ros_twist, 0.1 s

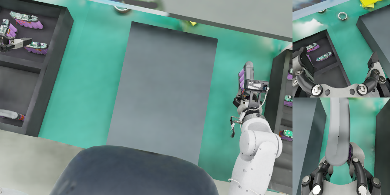R 491 -305 170, 81 10 -58, 11 -99 -1, 23. L 455 451 399, 76 -31 -58, -38 -92 0, 121. Camera 193 -3 1068, 21 5 -98, 23 -97 0

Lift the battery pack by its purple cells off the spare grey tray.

right_twist: {linear: {x: 0.181, y: -0.137, z: -0.082}, angular: {x: -0.01, y: -0.04, z: -0.08}}
right_gripper: {position: 0.000}
left_twist: {linear: {x: 0.000, y: 0.000, z: 0.000}, angular: {x: 0.00, y: 0.00, z: 0.00}}
left_gripper: {position: 0.121}
